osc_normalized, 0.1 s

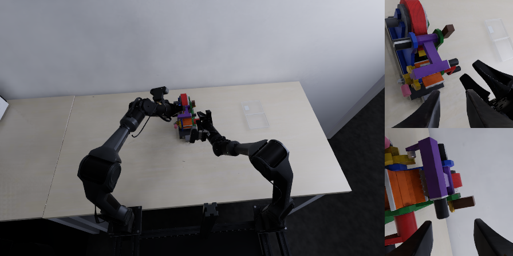R 425 -16 158, 88 38 -28, 36 -14 92, 39. L 401 84 247, 47 -50 -73, -23 -87 45, 26. Camera -173 20 1005, 54 0 -84, -2 -100 -1

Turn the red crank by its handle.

[0.011, 0.012, 0.001, 0.167, 0.146, -0.061, 0.20, 0.000, 0.000, 0.000, 0.000, 0.000, 0.000, 0.50]
